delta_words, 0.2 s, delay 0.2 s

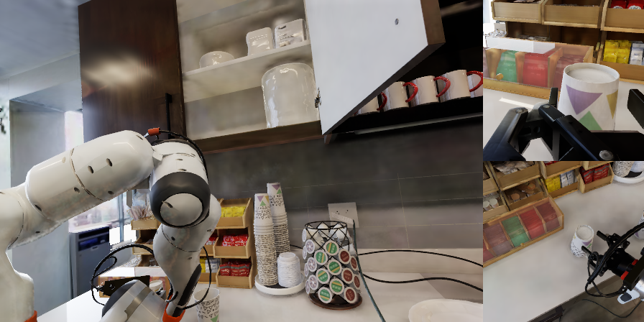R -369 372 904, -2 6 100, 100 -2 2, 73. Camera 469, 1 -8 100, 100 10 0

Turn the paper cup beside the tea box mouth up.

R left 1 down 16 away 40 tipaway 1 tipleft 2 close 1
